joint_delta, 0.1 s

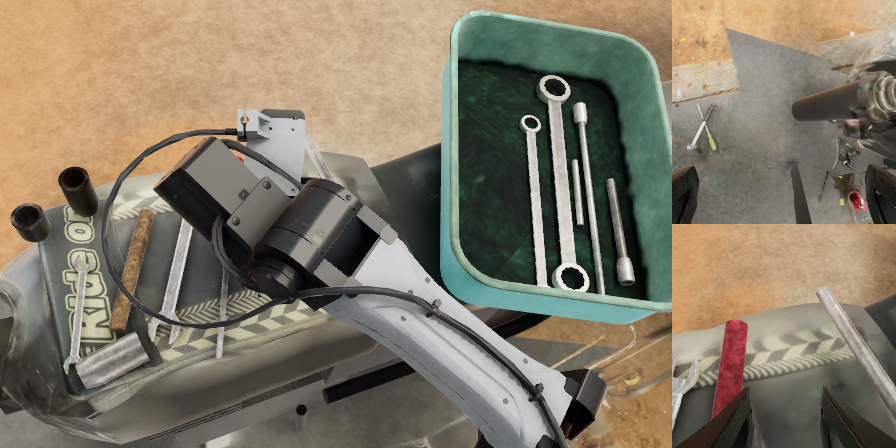R joints 42 108 123 -76 37 44, 380 -102 176, 69 -19 -70, -22 -97 5, 42. L joints 13 78 98 -83 5 13, 280 358 168, 46 1 -89, -1 -100 -1, 98. Camera 60 -7 752, 42 -24 -88, -26 -96 13

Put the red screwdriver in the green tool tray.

R525535565471531544501
